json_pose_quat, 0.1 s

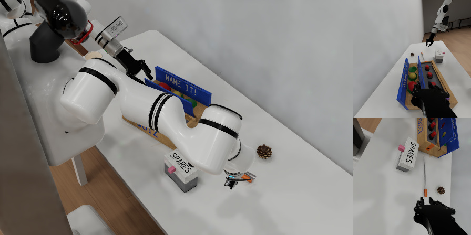R 336 -348 96, 43 22 -87, 87 15 47, 24. L 378 145 138, 25 -79 -56, -97 -17 -19, 33. Camera -260 -773 1032, 46 55 -70, 76 -65 0
{"right": {"position": [0.336, -0.348, 0.096], "rotation": [0.103, 0.609, 0.752, 0.229], "gripper": 0.024}, "left": {"position": [0.378, 0.145, 0.138], "rotation": [0.230, 0.646, -0.604, 0.407], "gripper": 0.033}}

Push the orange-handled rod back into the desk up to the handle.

{"right": {"position": [0.373, -0.354, 0.103], "rotation": [0.094, 0.613, 0.763, 0.183]}, "left": {"gripper": 0.032}}
